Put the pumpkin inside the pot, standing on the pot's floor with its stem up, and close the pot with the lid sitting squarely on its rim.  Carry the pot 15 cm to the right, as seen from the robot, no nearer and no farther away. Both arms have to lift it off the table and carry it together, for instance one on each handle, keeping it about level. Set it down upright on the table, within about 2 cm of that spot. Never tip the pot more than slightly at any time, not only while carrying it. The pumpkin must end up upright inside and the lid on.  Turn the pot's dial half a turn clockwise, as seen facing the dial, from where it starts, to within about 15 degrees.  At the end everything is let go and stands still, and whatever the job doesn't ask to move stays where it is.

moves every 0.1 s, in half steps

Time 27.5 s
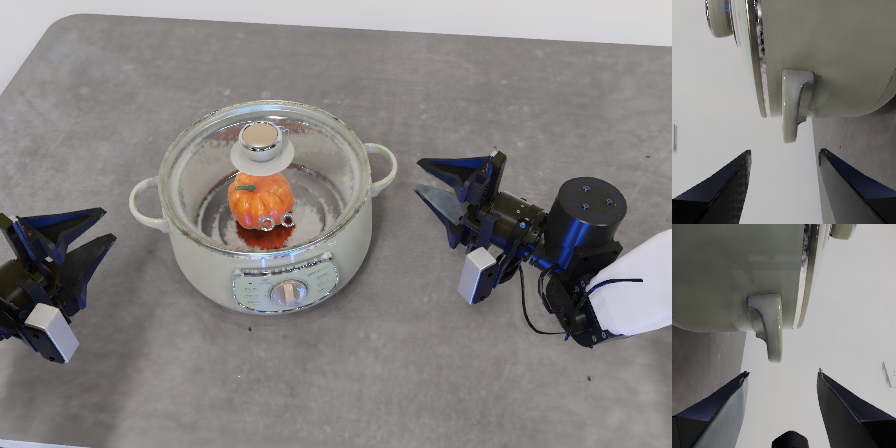C552 R524626365421502562498400500040 L439625347559505581494600498042

L502504498
hold
hold
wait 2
R489504509 L511502511
R475510518 L520506523
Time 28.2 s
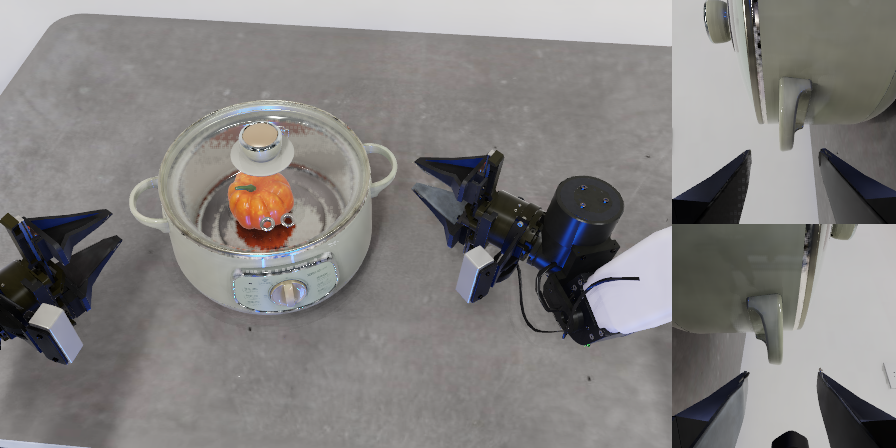C552 R523626366421502561498400500040 L441626348560506579494600497042

R464512525500500500493 L523504536500498500491
R460510531500502500493 L523502542502496500491
R466506531500502500492 L519502539502496500491
R470504526498502500495 L517500535502496500495
R485504515498502500493 L508496521502496502493
